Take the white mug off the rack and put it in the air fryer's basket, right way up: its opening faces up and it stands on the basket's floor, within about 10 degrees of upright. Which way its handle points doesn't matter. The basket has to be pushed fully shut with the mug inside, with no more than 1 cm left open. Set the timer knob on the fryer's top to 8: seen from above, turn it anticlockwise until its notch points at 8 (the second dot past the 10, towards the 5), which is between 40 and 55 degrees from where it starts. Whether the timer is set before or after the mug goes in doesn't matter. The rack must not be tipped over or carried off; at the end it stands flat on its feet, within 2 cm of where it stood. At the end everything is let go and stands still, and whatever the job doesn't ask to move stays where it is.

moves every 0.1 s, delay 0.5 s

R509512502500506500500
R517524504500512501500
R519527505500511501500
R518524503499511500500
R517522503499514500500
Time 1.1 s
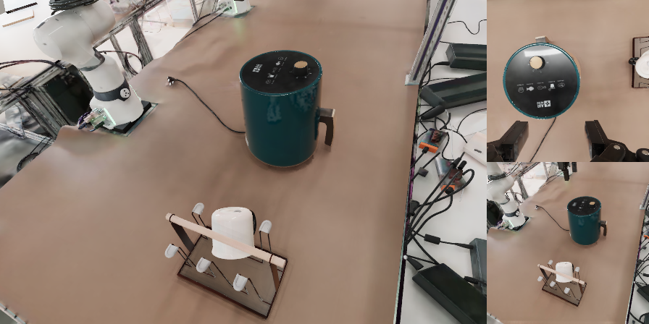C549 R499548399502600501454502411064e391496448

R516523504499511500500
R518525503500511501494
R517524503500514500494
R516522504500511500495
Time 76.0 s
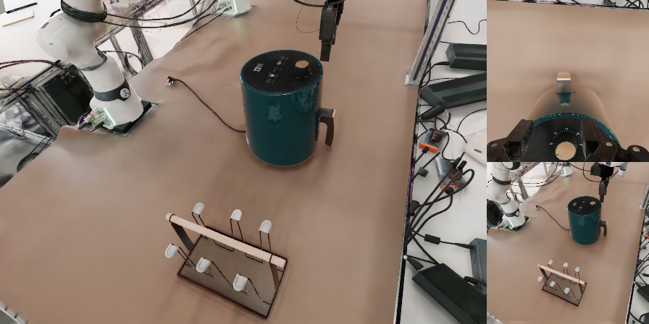C549 R541584402499600500464500407054e428524440

done
